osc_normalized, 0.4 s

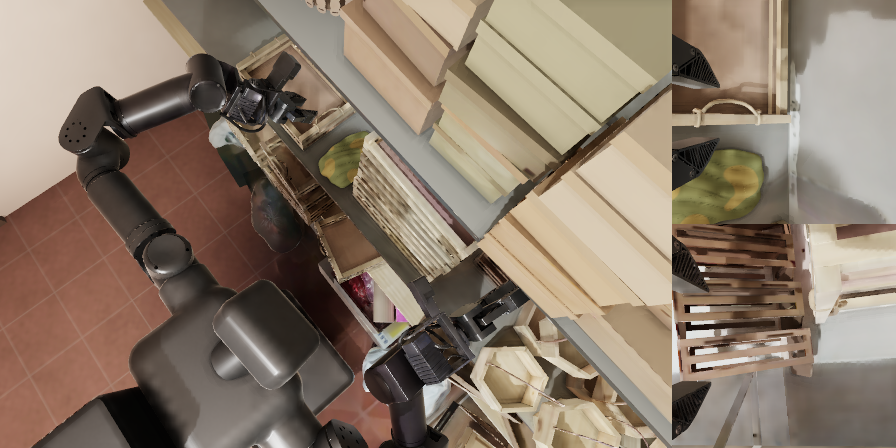R 516 -238 739, 99 -11 -3, 3 -9 100, 77. L 486 442 559, 64 0 -77, 0 -100 0, 46. Camera 156 -89 1531, 18 22 -96, 78 -63 0

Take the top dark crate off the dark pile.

[0.061, 0.045, 0.034, -0.050, -0.013, -0.040, -0.50, 0.000, 0.000, 0.000, 0.000, 0.000, 0.000, 0.10]
